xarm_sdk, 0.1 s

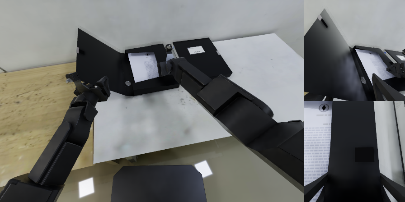R 733 -51 26, 60 17 -78, 22 -97 -5, 72. L 562 237 156, 98 -12 -17, -7 -96 28, 60. Base. Camera 216 29 575, 50 0 -86, -2 -100 -1
right.set_servo_cartesian([732.7, -51.1, 26.5, -176.5, -38.2, 10.7])
right.set_gripper_position(613)
left.set_servo_cartesian([562.4, 236.9, 156.0, 120.4, -70.8, 54.2])
left.set_gripper_position(506)
base.move(0.0, 0.0, 0.0)

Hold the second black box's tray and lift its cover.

right.set_servo_cartesian([728.9, -43.0, 20.3, -179.7, -37.8, 13.5])
right.set_gripper_position(493)
left.set_servo_cartesian([570.8, 212.9, 170.1, 130.3, -74.1, 44.5])
left.set_gripper_position(412)
